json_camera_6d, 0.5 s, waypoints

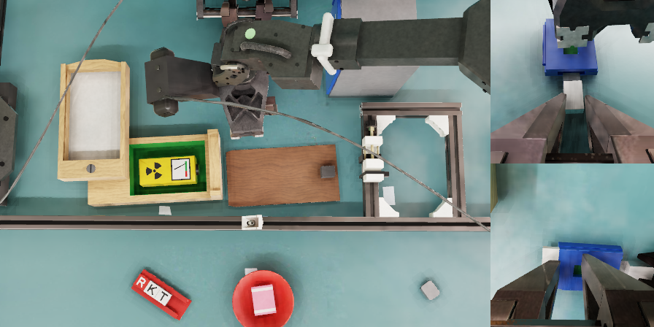R -2 -101 812, 1 16 99, -9 -98 16, 13. L 4 -168 834, 1 93 37, -100 1 2, 13. Camera 804, -1 -18 -98
{"right": {"position": [-0.002, -0.101, 0.812], "rotation": [-0.996, 0.092, -0.005, -0.092, -0.982, 0.164], "gripper": 0.013}, "left": {"position": [0.004, -0.168, 0.834], "rotation": [-0.015, 0.369, -0.929, -1.000, 0.008, 0.019], "gripper": 0.013}}

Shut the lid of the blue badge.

{"right": {"position": [-0.002, -0.104, 0.794], "rotation": [-0.996, 0.090, -0.003, -0.089, -0.982, 0.166], "gripper": 0.012}, "left": {"position": [0.001, -0.173, 0.839], "rotation": [-0.004, 0.375, -0.927, -1.000, 0.013, 0.010], "gripper": 0.000}}
